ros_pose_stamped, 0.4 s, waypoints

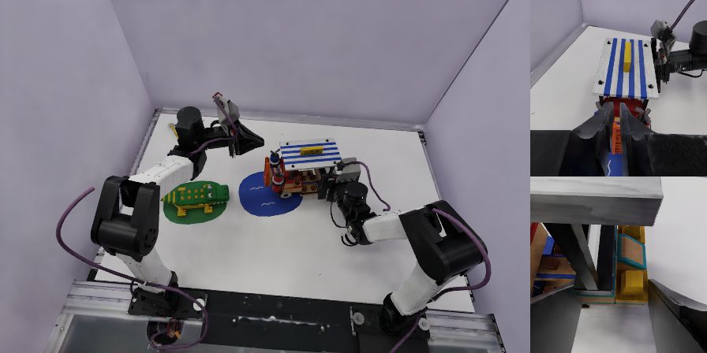R 404 -150 90, 94 22 -26, 22 -98 -1, 63. L 400 88 270, 27 -96 1, -96 -27 3, 10. Camera -135 50 882, 56 2 -83, 7 -100 3
right_pose: {position: {x: 0.4037, y: -0.1505, z: 0.0904}, orientation: {x: -0.790, y: -0.084, z: -0.602, w: 0.072}}
right_gripper: {position: 0.0628}
left_pose: {position: {x: 0.3998, y: 0.0875, z: 0.2705}, orientation: {x: 0.568, y: -0.416, z: 0.559, w: 0.437}}
left_gripper: {position: 0.0101}

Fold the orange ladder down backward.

right_gripper: {position: 0.0222}
left_pose: {position: {x: 0.4031, y: 0.0813, z: 0.2385}, orientation: {x: 0.730, y: -0.310, z: 0.508, w: 0.336}}
left_gripper: {position: 0.0000}
